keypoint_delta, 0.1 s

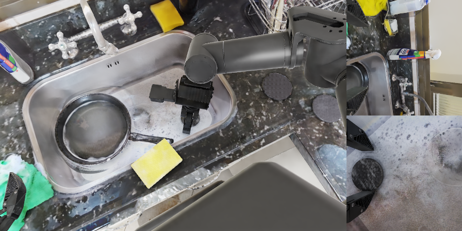R 57 818 289, 0 100 0, 21 0 98, 81. L -380 506 61, -19 29 94, 98 -1 20, 108. Camera 821, 0 94 34, 100 0 0

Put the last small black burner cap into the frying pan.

R500499501504501519497500482
